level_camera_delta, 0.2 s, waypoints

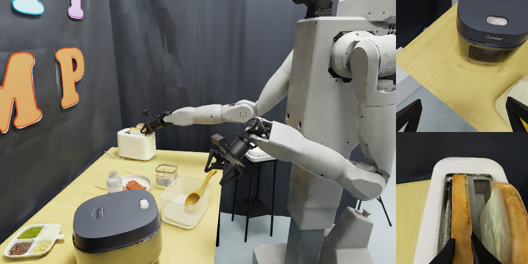R -340 542 1501, -82 50 29, 34 0 94, 14. L 56 432 762, -68 64 -36, -48 -1 88, 89. Base. Head 0 56. Camera 725, 0 34 94, 100 0 0

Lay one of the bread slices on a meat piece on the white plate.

R500500500500500500492 L500500500500500500500 B500500500
